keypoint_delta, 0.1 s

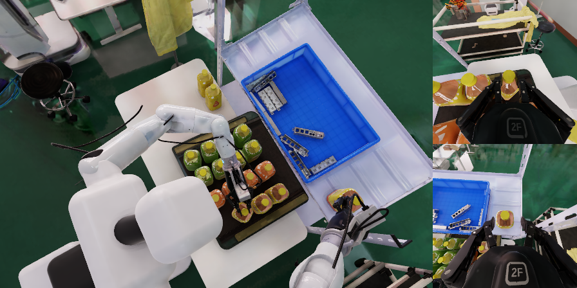R 460 886 37, 63 66 41, 56 -2 -83, 64. L 128 1204 29, 29 59 -75, -93 0 -36, 31. Camera 1446, 0 96 27, 100 0 0

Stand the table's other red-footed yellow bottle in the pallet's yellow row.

R500500500497501504502500496 L504498497531496510473495487
